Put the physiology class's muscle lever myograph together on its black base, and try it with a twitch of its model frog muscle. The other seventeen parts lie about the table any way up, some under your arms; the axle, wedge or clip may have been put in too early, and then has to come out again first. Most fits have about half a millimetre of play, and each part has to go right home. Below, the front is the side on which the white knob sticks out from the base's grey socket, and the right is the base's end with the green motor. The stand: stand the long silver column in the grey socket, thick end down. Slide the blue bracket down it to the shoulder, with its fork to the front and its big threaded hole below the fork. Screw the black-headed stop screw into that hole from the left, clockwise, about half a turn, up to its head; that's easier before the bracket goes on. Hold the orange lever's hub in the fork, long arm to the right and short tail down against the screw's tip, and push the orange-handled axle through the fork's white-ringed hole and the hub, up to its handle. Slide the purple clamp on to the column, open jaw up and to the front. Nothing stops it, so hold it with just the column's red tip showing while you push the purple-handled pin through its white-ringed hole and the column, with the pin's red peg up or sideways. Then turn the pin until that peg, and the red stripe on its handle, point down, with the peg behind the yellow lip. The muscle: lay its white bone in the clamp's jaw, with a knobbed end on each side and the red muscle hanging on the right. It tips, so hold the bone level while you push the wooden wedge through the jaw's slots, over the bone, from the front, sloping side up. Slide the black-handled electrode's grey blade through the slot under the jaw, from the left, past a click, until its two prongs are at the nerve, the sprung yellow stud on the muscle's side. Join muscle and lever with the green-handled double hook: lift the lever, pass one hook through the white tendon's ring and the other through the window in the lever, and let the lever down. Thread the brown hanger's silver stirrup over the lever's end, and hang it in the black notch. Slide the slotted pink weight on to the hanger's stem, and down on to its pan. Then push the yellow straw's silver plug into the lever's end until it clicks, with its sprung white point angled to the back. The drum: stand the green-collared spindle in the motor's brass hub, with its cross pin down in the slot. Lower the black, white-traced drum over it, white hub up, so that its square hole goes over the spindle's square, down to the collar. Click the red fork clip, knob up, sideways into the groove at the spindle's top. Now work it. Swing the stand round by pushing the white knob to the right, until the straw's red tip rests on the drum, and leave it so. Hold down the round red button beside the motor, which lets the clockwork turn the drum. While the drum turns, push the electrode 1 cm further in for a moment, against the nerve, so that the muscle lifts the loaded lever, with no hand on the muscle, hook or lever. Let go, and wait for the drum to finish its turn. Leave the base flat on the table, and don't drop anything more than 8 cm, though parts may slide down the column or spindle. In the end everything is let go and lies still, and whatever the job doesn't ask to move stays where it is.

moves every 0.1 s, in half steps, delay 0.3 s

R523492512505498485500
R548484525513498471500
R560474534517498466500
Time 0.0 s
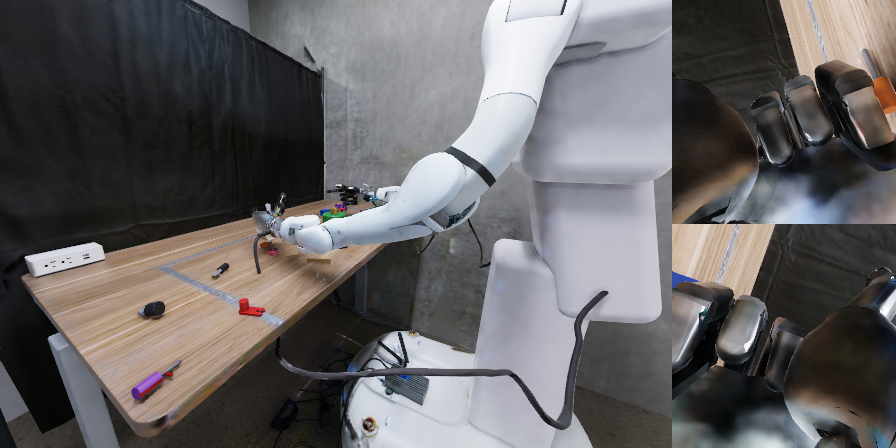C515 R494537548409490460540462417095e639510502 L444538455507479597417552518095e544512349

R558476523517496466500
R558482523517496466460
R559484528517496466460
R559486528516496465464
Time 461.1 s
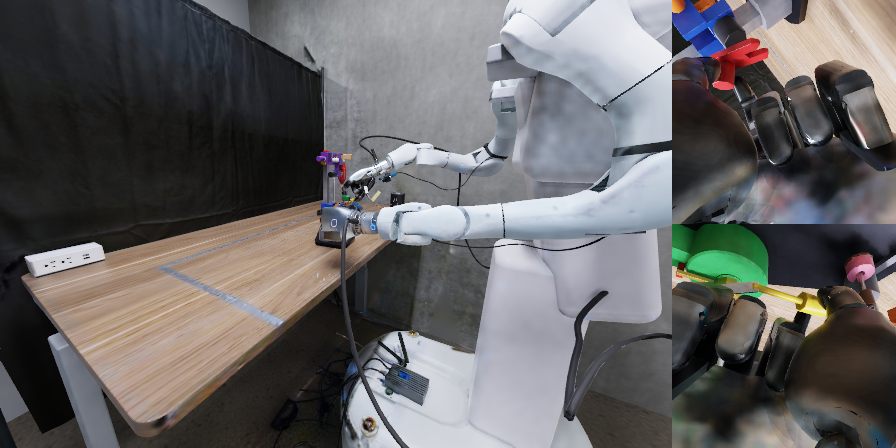C515 R513540488472589463588509453013e653502509 L500538433501511599407536497012e613509337

R498496497 L547490521516516500491
L544492518514514501491
L532496514512510500491
L525496511511510498491
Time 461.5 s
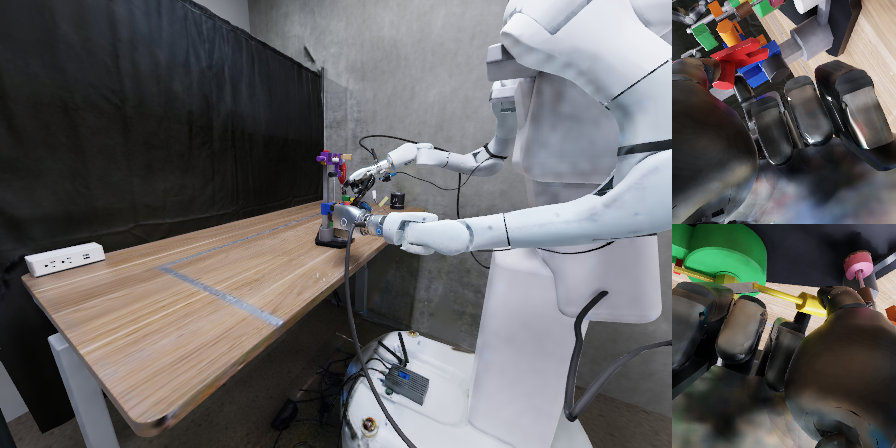C515 R513539487471589463588510454013e653502509 L511534438513498599407535513012e612509335

L521498508509510499491
L517498506510508501491
L515498505509506499491
L513500506507506500491
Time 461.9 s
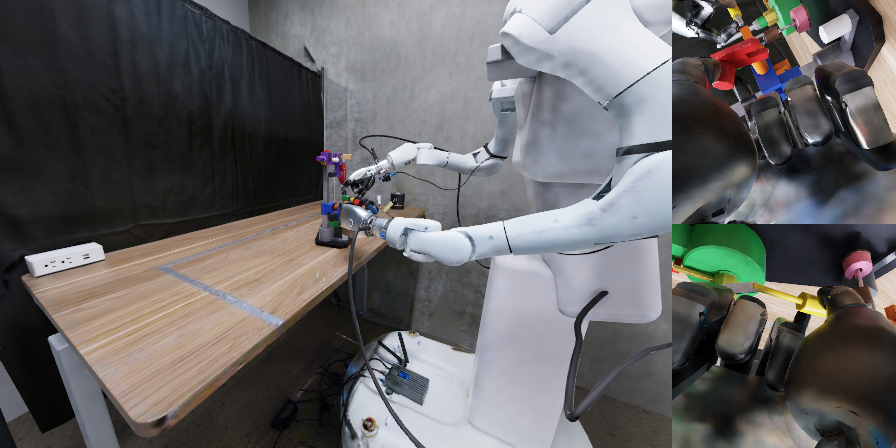C515 R513539487471589463588510454013e653502509 L516533439520490597409534522012e610510334

L515498505507506500491
L514498503507506500491
L509500504504504500491
L504502502
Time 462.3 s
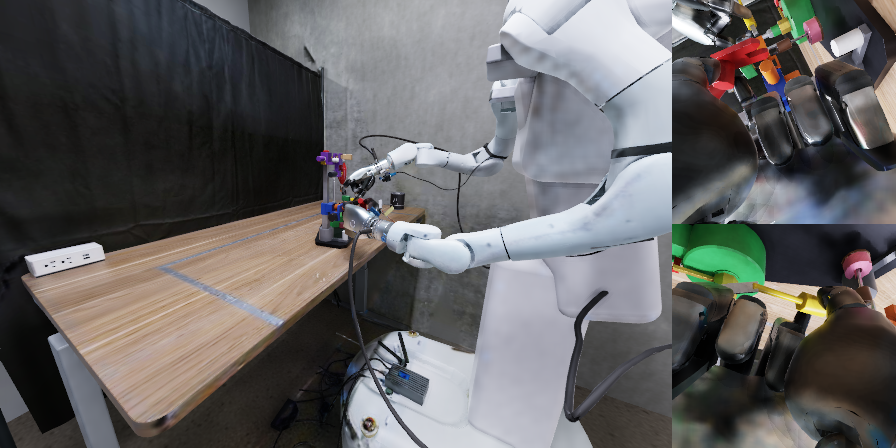C515 R513539487471588463588510454013e653503509 L520532440525484596410532529012e609510335

hold
hold
hold
R501502497498498501490 L502492503504500502491
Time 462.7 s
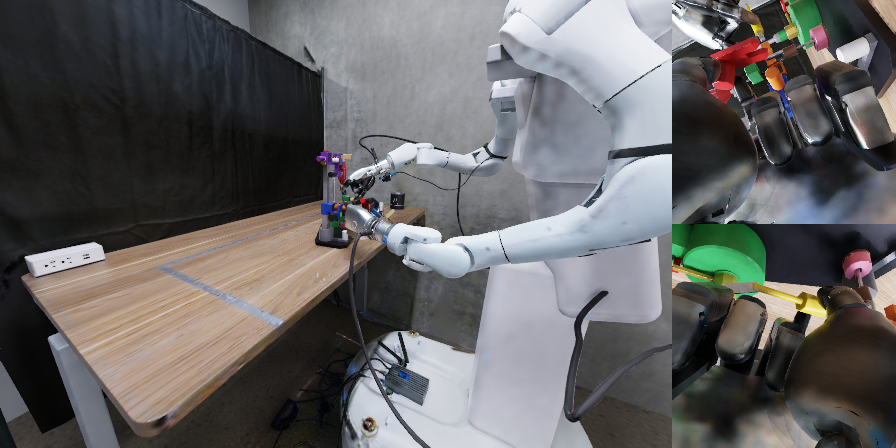C515 R513539487471588463588510454013e653503509 L521532440526482595410532530012e608511335

R499502494497496502490 L504486502509500504491
R500504496496496500490 L504484502509500504491
R499504498496496500490 L504488502507500503491
R498502497 L504486502508500502491
R496500498497496502490 L504486502508500502491
R498500497 L504490502505500501491
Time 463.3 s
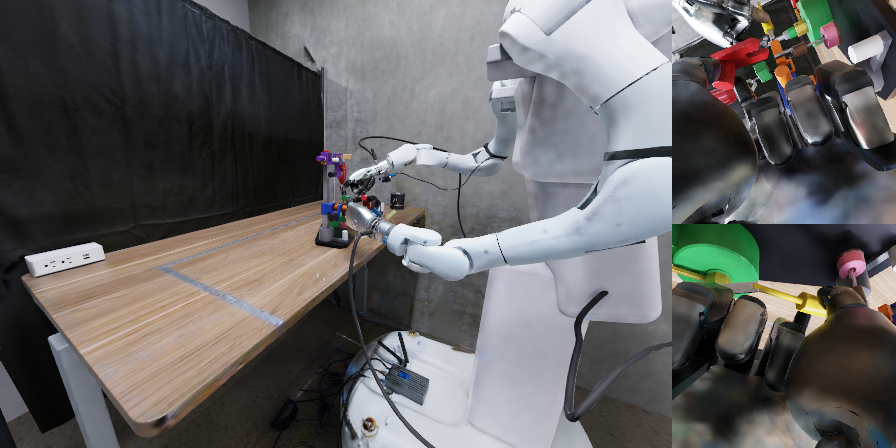C515 R513539485472587460590509457013e653502509 L521530441526478594409528532012e607512336

L503494501
hold
hold
hold
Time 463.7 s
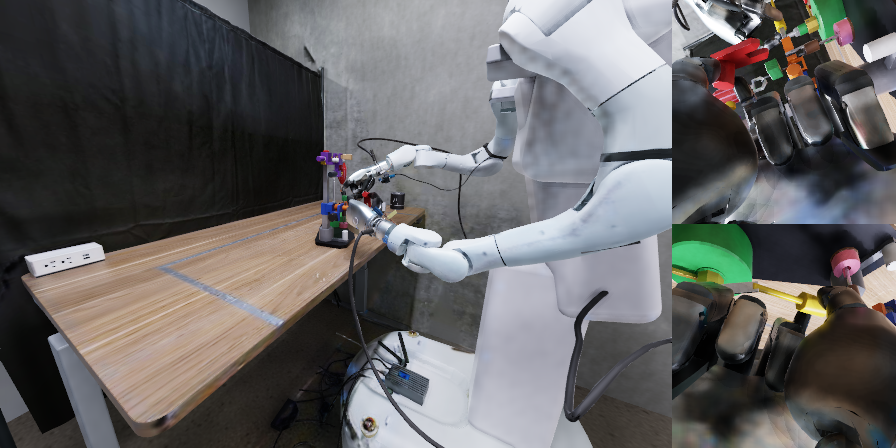C515 R513539484472586458590509458013e653503509 L522527441527475593409525533012e607512337

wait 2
R499502498
R499502494
R497502490
R496500489
R496498489
R496498489
R498500492
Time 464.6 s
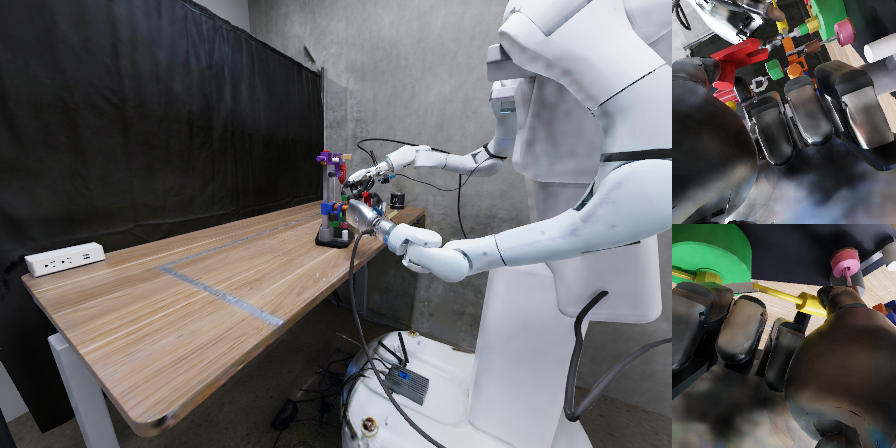C515 R512540483472586458590510458013e653503509 L522527441526474593409525533012e607512337

R499500494
R500500496
R500500496
R501500495
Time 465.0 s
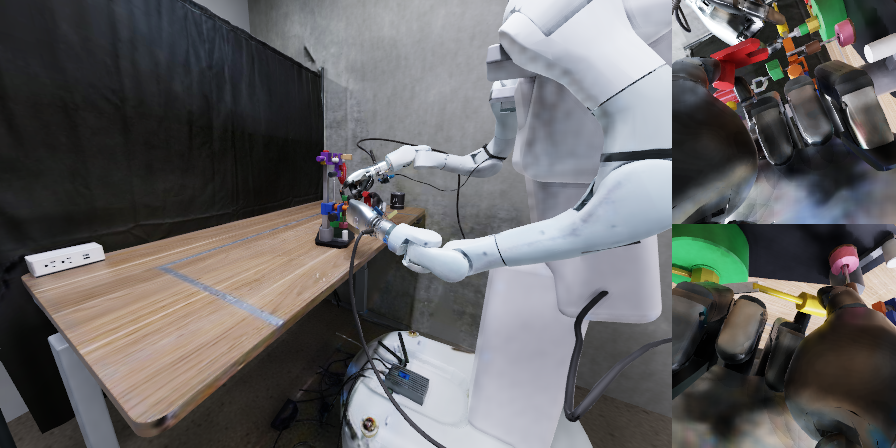C515 R511539482471586458590510458013e652503509 L522527441526474593409525533012e607512337

R501500495
R500500496
hold
R500500496
R500502493
R498500489
R497500488
R497500488
R500502488
R500500500500500500490
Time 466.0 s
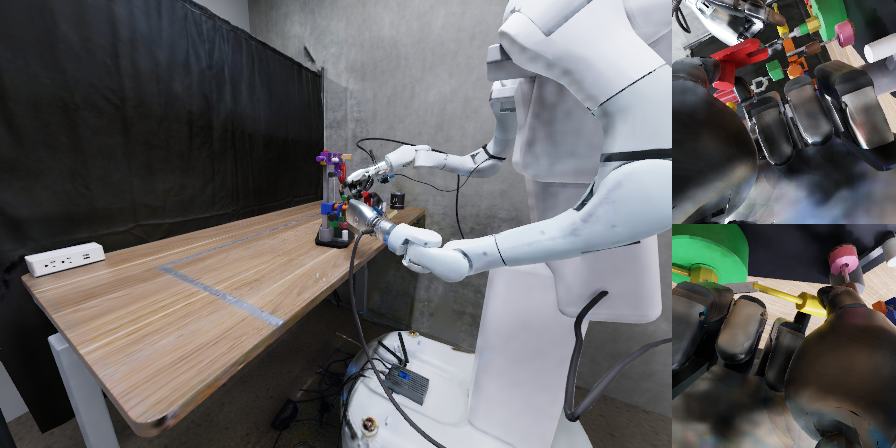C515 R511539482471587459590510457013e651504509 L522527441526474593409525533012e607512337

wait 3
R502502496497498499490
R504506495
R504506495
R504504495
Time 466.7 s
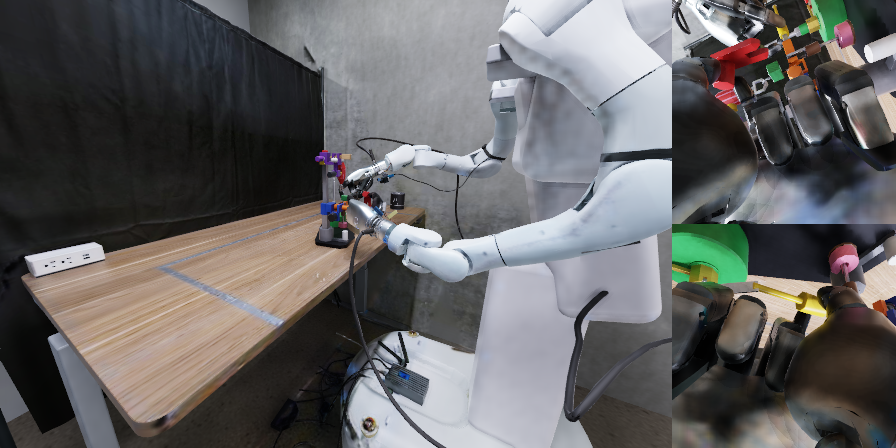C515 R511539482471586459590510457013e651504508 L522527441526474593409525533012e607512337

R502504496
hold
hold
R500502496
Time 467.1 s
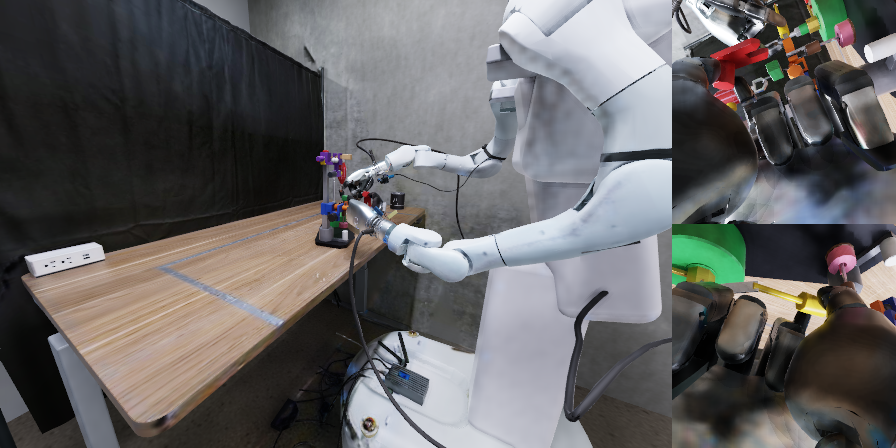C515 R511540482472586458590509458013e651504508 L522527441526474593409525533012e607512337

R497500495
R496500493
R495500491
R495500491
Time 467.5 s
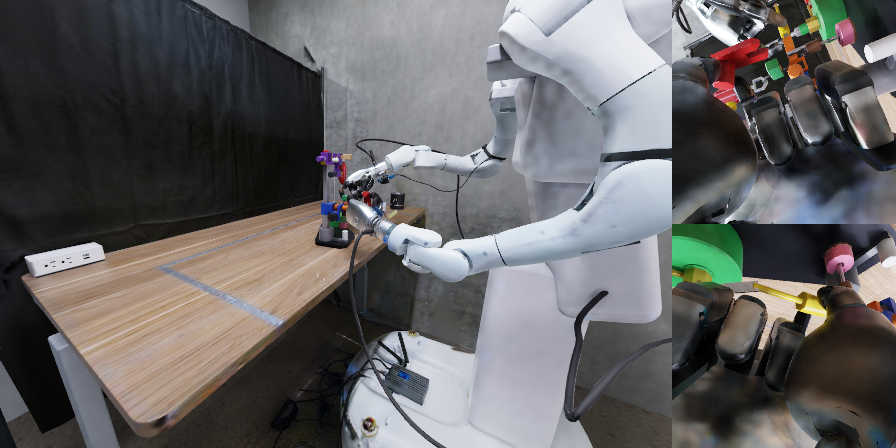C515 R511540481472586458590509458013e651504508 L522527441526474593409525533012e607512337

R497500490
R498500492
R499502494
R500502493
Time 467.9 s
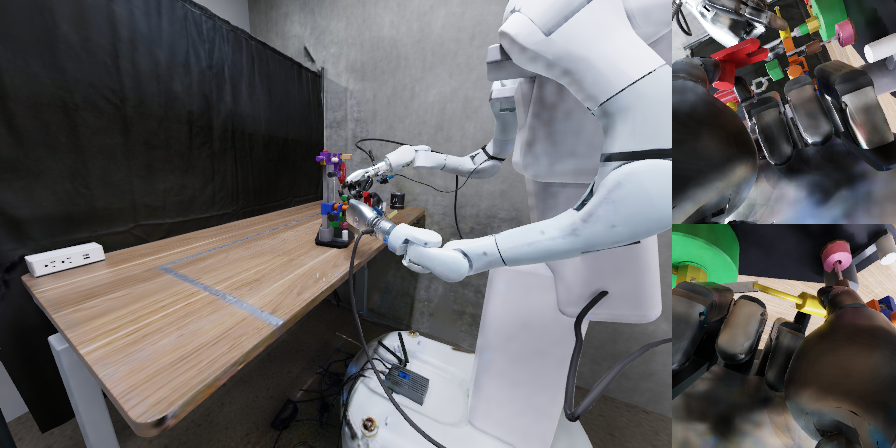C515 R510540480471586458590509458013e650505508 L522527441526474593409525533012e607512337

R500502493
R500502493
R500502493
R500502493
R500502493
R501500495499498498490
R501500495
R501500495
hold
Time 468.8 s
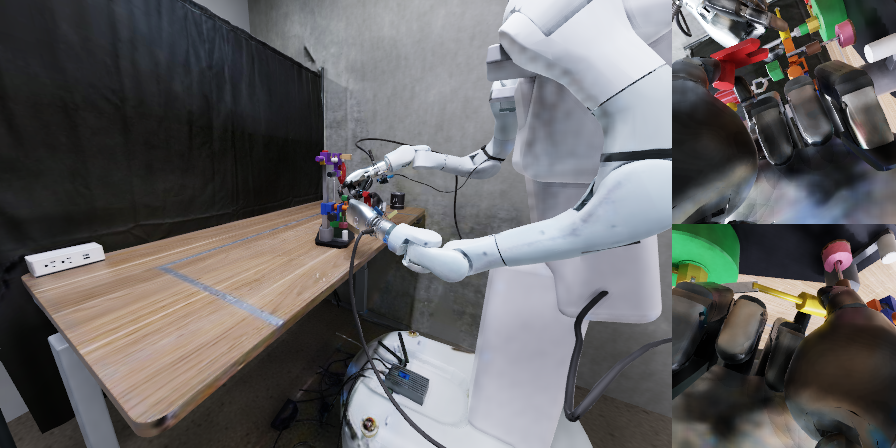C515 R510540480472587459590509458013e650505508 L522527441526474593409525533012e607512337

hold
hold
R499498498
R500498496
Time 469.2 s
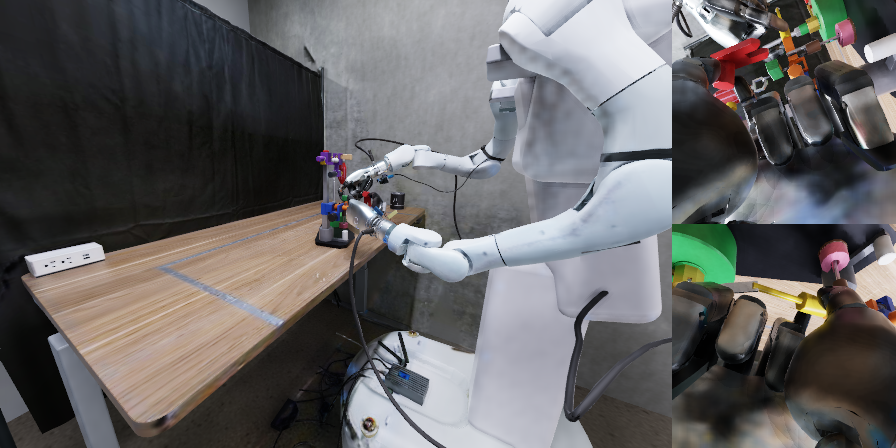C515 R510540479472587458591509458013e650505508 L522527441526474593409525533012e607512337

R500500496
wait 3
R499500498500498500522
R500500500500498500522
R500500500500498500515
R498500508
R506480517
R511460526
R513446529
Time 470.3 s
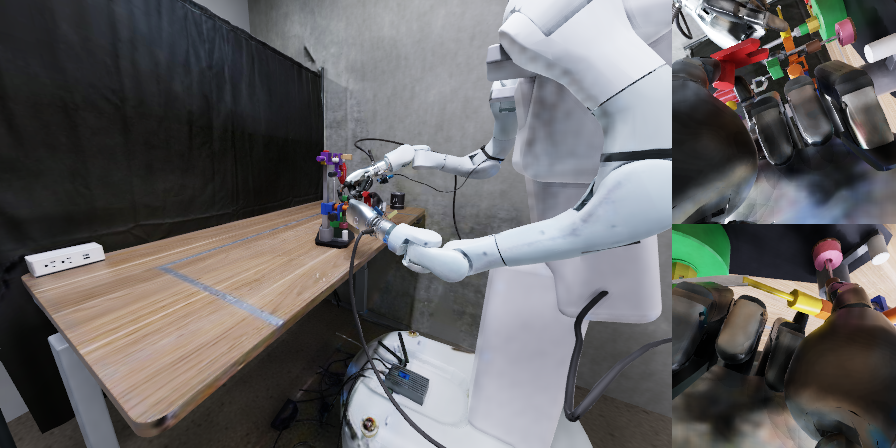C515 R510540477473586457591508460029e650504508 L522527441526474593409525533012e607512337

R513446529
R507466519
R501486509
hold
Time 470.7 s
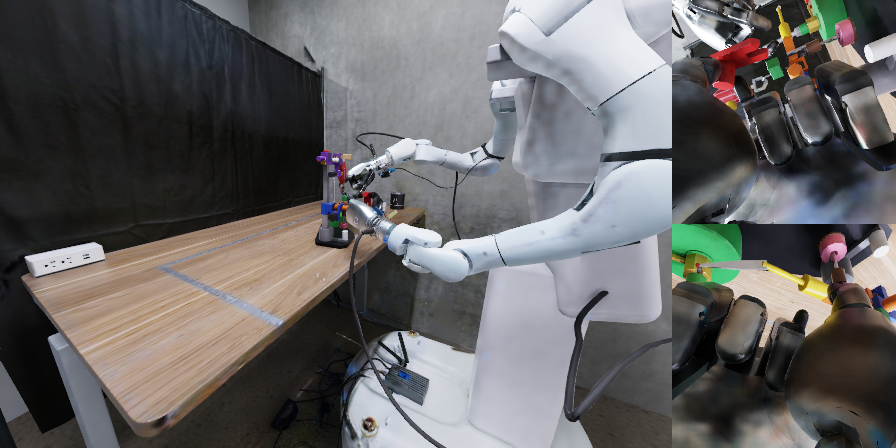C515 R513532482474586457591508460029e651502510 L522527441526474593409525533012e607512337

hold
R510500529501508497500
R521500558501516495500
R524498574503518493500
R516498551501512495500
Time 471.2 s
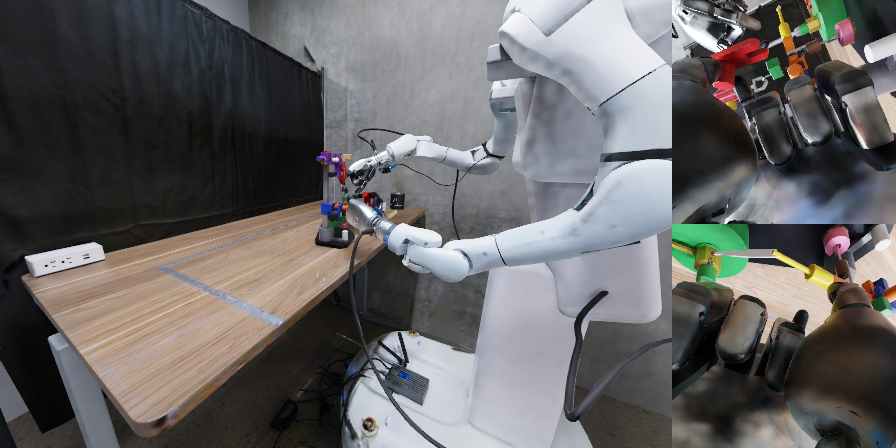C515 R514530484473587458590508458029e653501512 L522527441526474593409525533012e607512337

R516498551500512496500
R523500558501516495500
R526502575503520493500
R518500550502512496500
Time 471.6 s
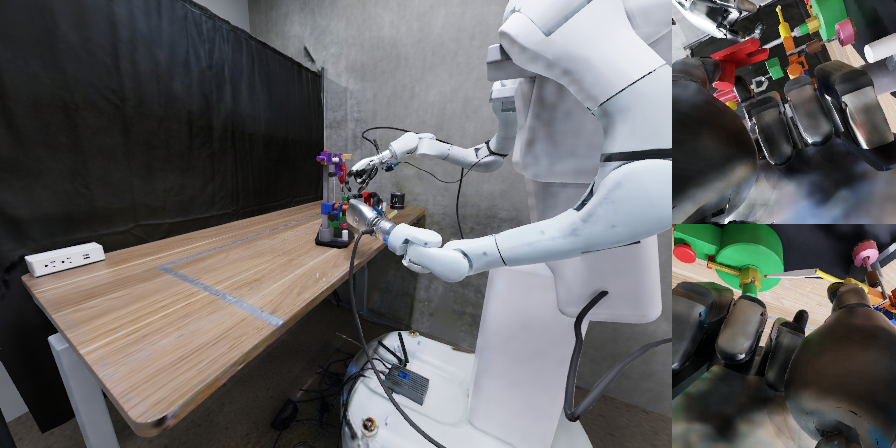C515 R518530496473588461586505449029e657498512 L522527441526474593409525533012e607512337

R520500549502512496500
R526504559501516495500
R531504570503518493500
R520502549502512496500
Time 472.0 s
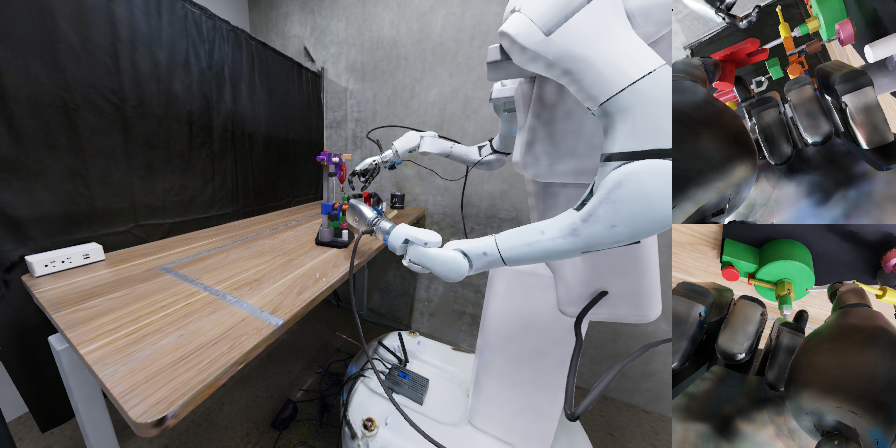C515 R522531507472590466581502441029e660496513 L522527441526474593409525533012e607512337

R523504549502512496540
R529506560501516495540
R534506573502520492540
R523504549501514495528
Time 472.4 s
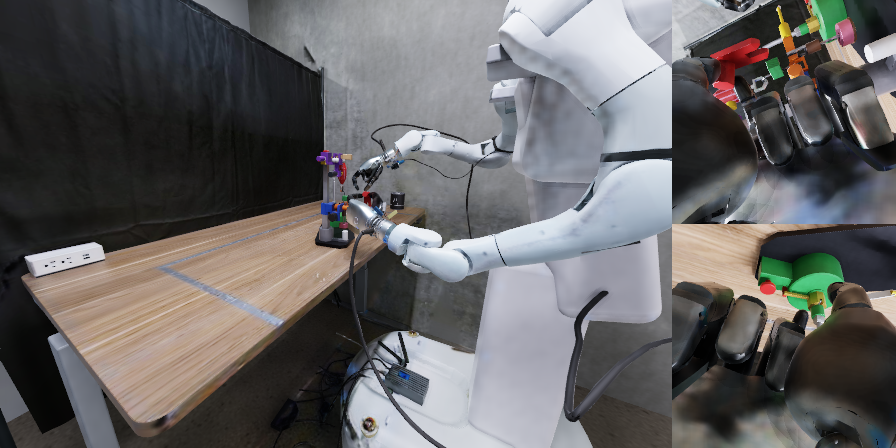C515 R527531517472591470574501433048e663494513 L522527441526474593409525533012e607512337

R524504548502512496516
R532506558504516495505
R538508571503520493500e516480507
R524506548501512495500e510484508
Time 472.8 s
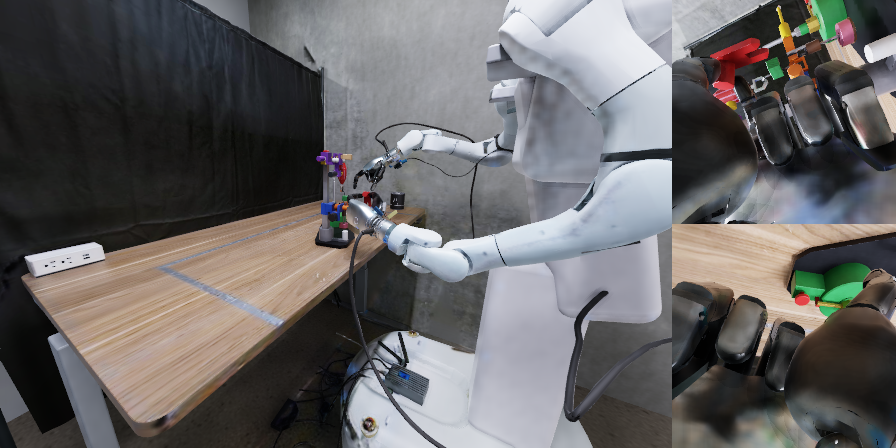C515 R532532528473592473567498426092e666492513 L522527441526474593409525533012e607512337

R525506550502512496500
R532506558501516495500
R539508570503520493500
R527504549504512495500
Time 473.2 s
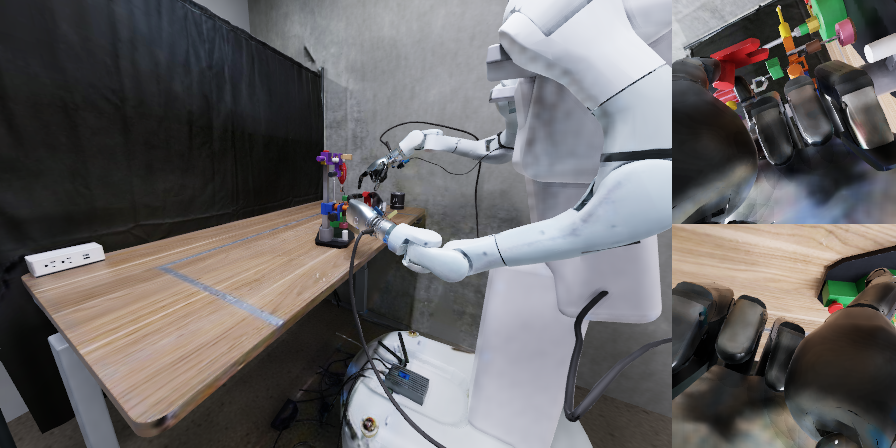C515 R538534539474594477559497420092e668490514 L522527441526474593409525533012e607512337

R528506546501512495500
R536508556501516495500
R541508569503520493500
R528506546502512496500
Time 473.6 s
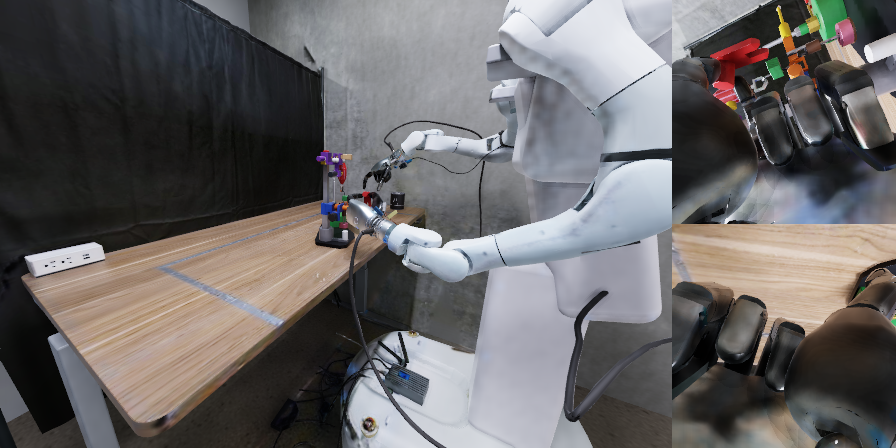C515 R545535550475595481549496413092e670489514 L522527441526474593409525533012e607512337

R528504546502512496500
R536506556503516493500
R545508567502520492500
R530506545502512496500
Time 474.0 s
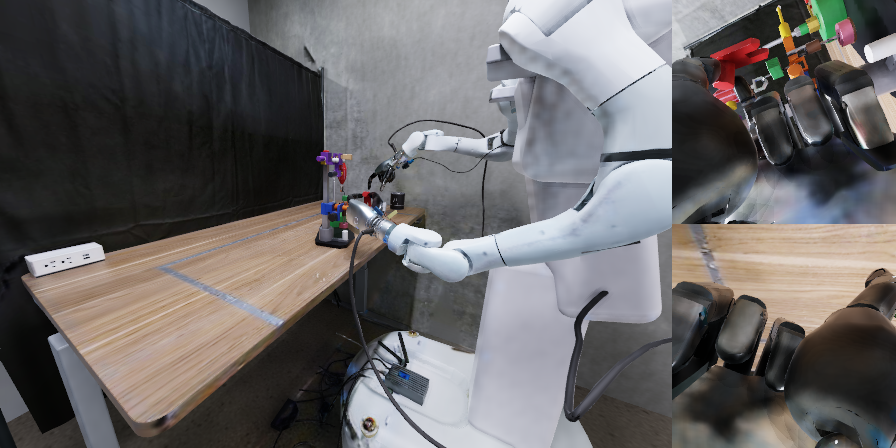C515 R551537559477596484542495409092e671488514 L522527441526474593409525533012e607512337

R530504545502512496500
R536506553503516493500
R545506567503518493500
R528502546502512496500
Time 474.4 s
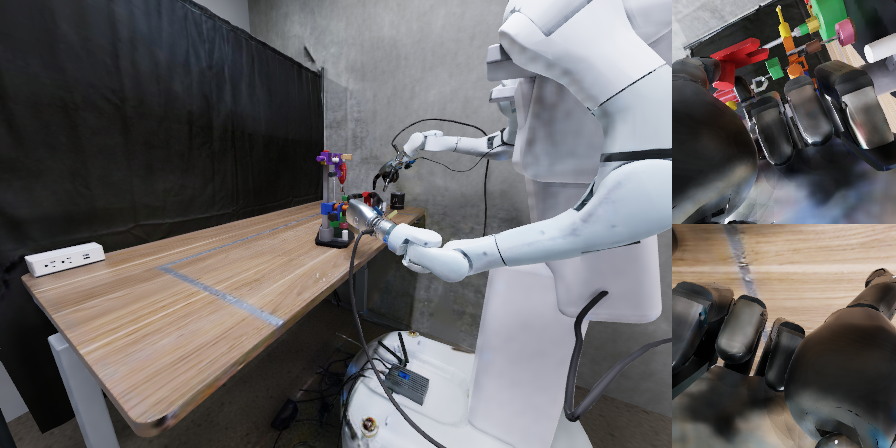C515 R557538569479597488532495405092e671486515 L522527441526474593409525533012e607512337

R531504547502512496500
R536506553503516493500
R546506565503520493500e497482514
R531502544502512496500
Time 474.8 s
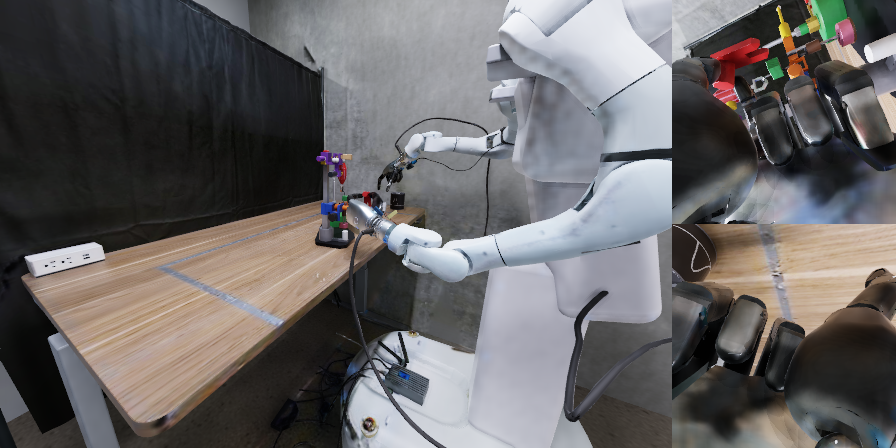C515 R564539578482598491523495403092e671485516 L522527441526474593409525533012e607512337

R531502544501512495500
R538504552501516495500
R545504564503518493500
R531504544501512495500
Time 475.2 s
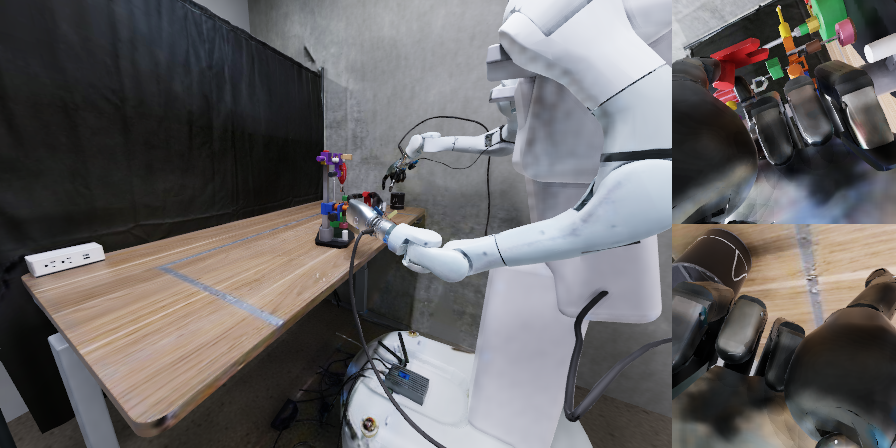C515 R572540588485599494512496401092e670482517 L522527441526474593409525533012e607512337

R531502544501512495500
R538502552503516493500
R545504559503518493500
R532502541502512496500
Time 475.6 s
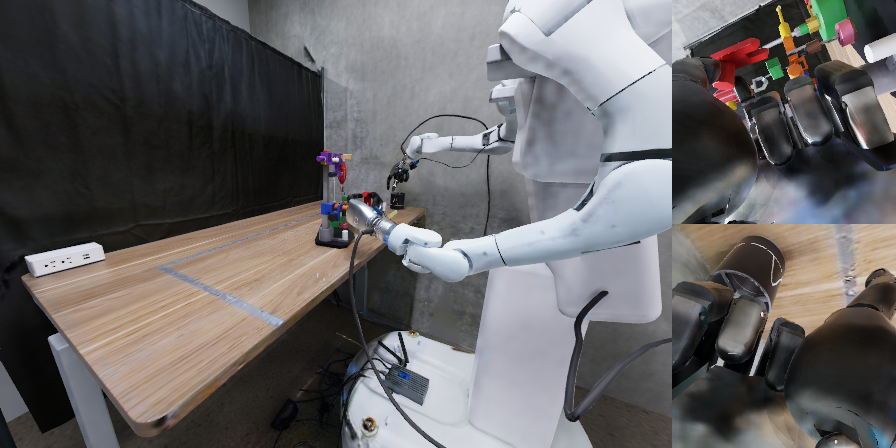C515 R578541598488599496502497400092e669481519 L522527441526474593409525533012e607512337

R526502536501510497500
R525500534502510496500
R524498532502510496500
R518500526501508497500
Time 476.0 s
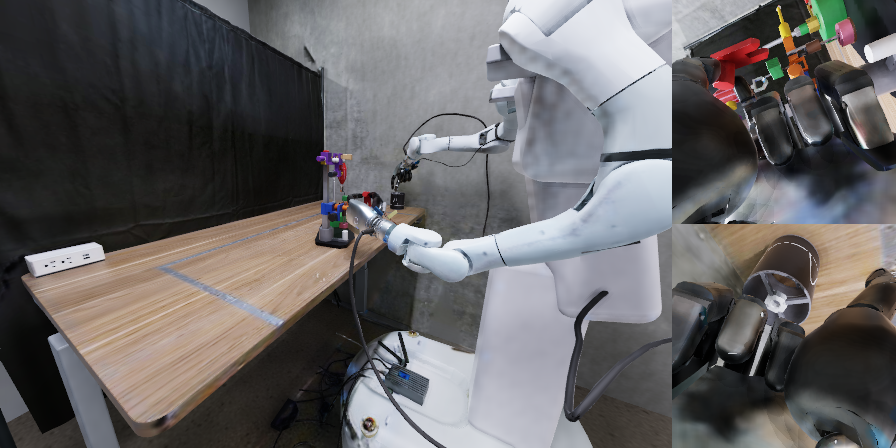C515 R585542607491600499493498400092e667480521 L522527441526474593409525533012e607512337

R515500521
R513498518501504497500
R509498515
R509498515502504499500
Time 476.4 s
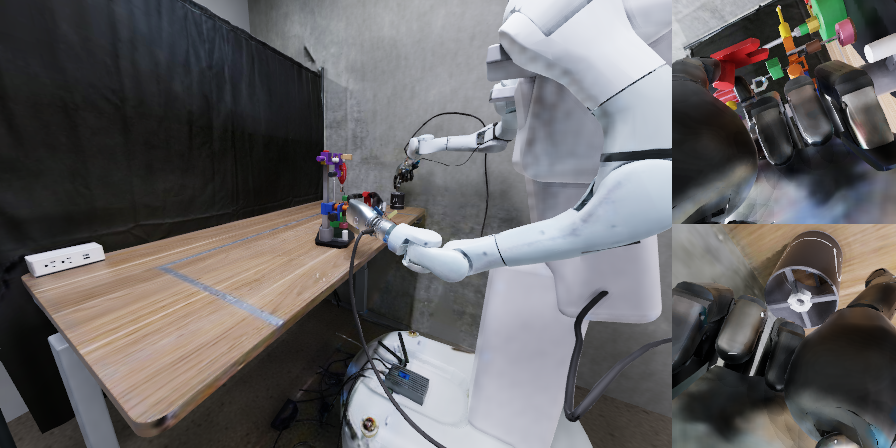C515 R589542612493600500487499401092e665479522 L522527441526474593409525533012e607512337

R511500514
R509500515502504499500
R506498510
R501498506
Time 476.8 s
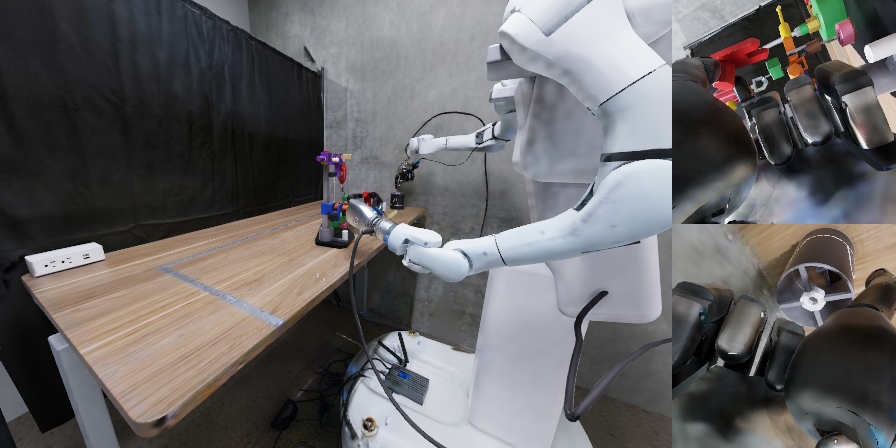C515 R591542614494600500485499401092e664479523 L522527441526474593409525533012e607512337

R502498503
R502498503
hold
hold
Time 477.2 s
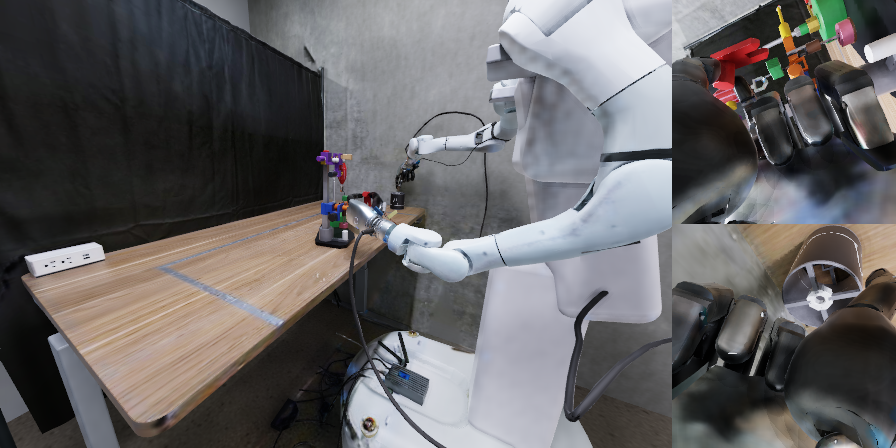C515 R592542616495600501484500401092e663479523 L522527441526474593409525533012e607512337

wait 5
R500512504500502500500
R502524511500504500500
R501534506
R501536502499502498500
R500532500
R499528498
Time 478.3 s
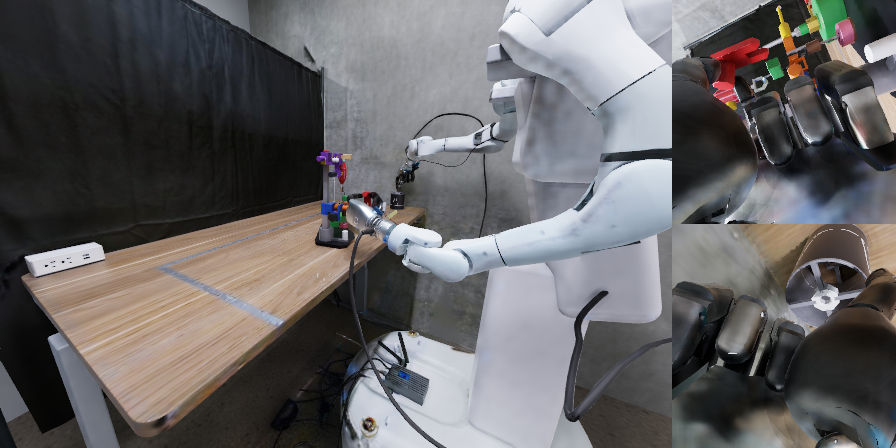C515 R593545617494600501482500402092e662480523 L522527441526474593409525533012e607512337

R499524498
R500516496
R500514496
R499514498
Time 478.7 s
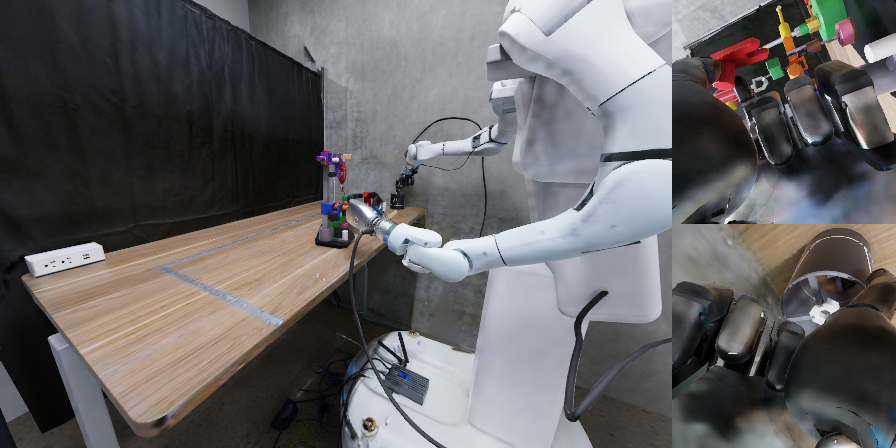C515 R593550618495600501481500402092e661483522 L522527441526474593409525533012e607512337

R499518498
R499518498
R499514498
R498508497
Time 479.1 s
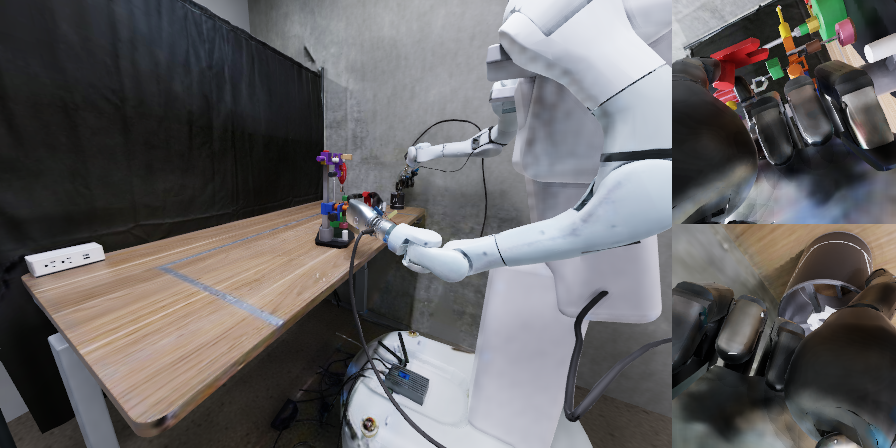C515 R593553618495600501481500402092e660484522 L522527441526474593409525533012e607512337

R499504498
hold
hold
hold
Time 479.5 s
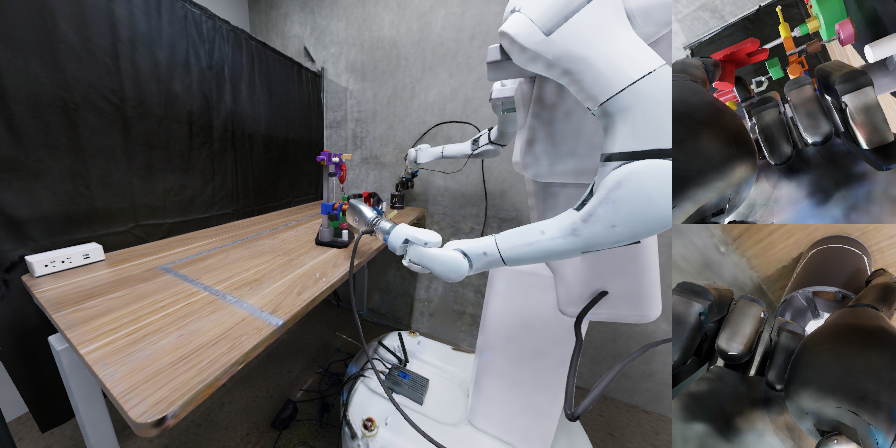C515 R593554618495600501481500402092e660485521 L522527441526474593409525533012e607512337

hold
R499500498500500500460
R499500498500500500460
R499502498500500500460
R500500500500500500460
R500500500500500500460
hold
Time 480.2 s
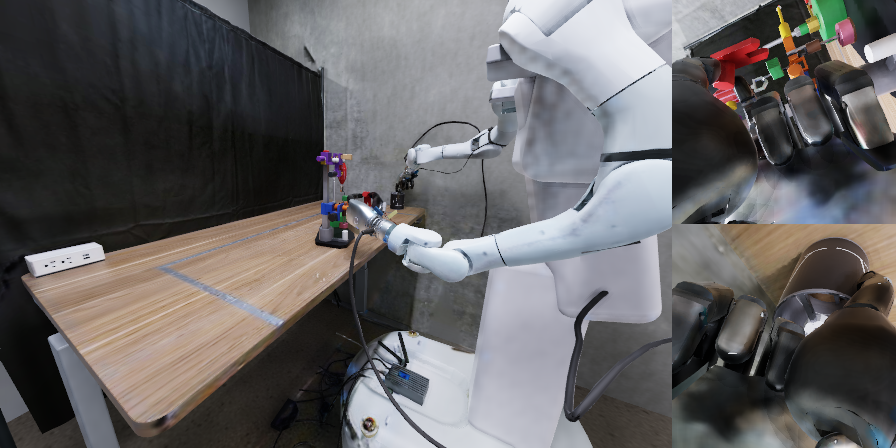C515 R593554617495600501481500402081e660485521 L522527441526474593409525533012e607512337

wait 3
R481466484498496501490
R460430468496492500490
R438436467494484501490
R430464472495478503490
R429492468491476501490
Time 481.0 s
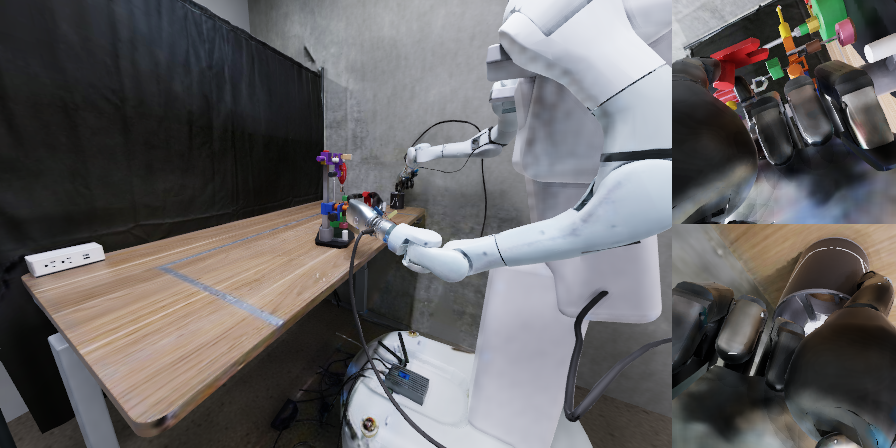C515 R590549614496600498484498401081e660483522 L522527441526474593409525533012e607512337

R453494479494484501490
R453486484497486502490
R446484476494482501490
R432480468492478502490
